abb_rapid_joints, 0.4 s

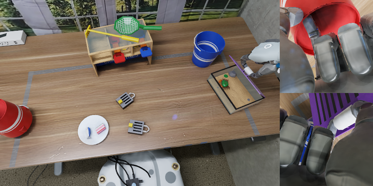R joints -57 -59 22 -87 -38 50 48, 498 -489 183, 6 -28 -96, -98 -22 0, 30, tips -57 -142 233, -54 -182 235, -23 -143 136, -2 -144 133, 17 -150 125. L joints 75 59 -34 -87 33 -52 -40, 427 501 162, 1 17 -99, 100 -7 -1, 0, tips -71 157 213, -71 166 214, -45 148 126, -24 151 123, -4 157 116. Camera 158 3 772, 46 -6 -89, -15 -99 -1
T_ROB_R: MoveAbsJ [-57.0,-59.1,21.9,-86.8,-38.4,49.6,48.4], vmax, fine, tool0;
T_ROB_R: g_MoveTo 30.1;
T_ROB_R: Set_thumb [-57.4,-141.7,233.5];
T_ROB_R: Set_index [-54.1,-181.8,234.8];
T_ROB_R: Set_middle [-23.2,-142.5,136.3];
T_ROB_R: Set_ring [-2.2,-144.2,133.0];
T_ROB_R: Set_little [17.5,-150.2,125.2];
T_ROB_L: MoveAbsJ [74.8,59.3,-34.3,-86.7,33.5,-52.5,-40.2], vmax, fine, tool0;
T_ROB_L: g_MoveTo 0.3;
T_ROB_L: Set_thumb [-70.7,157.1,212.8];
T_ROB_L: Set_index [-71.4,165.9,214.2];
T_ROB_L: Set_middle [-44.9,148.0,125.8];
T_ROB_L: Set_ring [-24.1,150.6,123.1];
T_ROB_L: Set_little [-4.4,156.8,115.8];

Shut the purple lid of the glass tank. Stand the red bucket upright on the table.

T_ROB_R: MoveAbsJ [-61.1,-52.9,21.1,-91.2,-41.9,46.5,46.0], vmax, fine, tool0;
T_ROB_R: g_MoveTo 22.8;
T_ROB_R: Set_thumb [-57.3,-141.8,233.4];
T_ROB_L: MoveAbsJ [75.6,61.1,-36.5,-88.0,29.7,-51.6,-43.2], vmax, fine, tool0;
T_ROB_L: g_MoveTo 0.0;
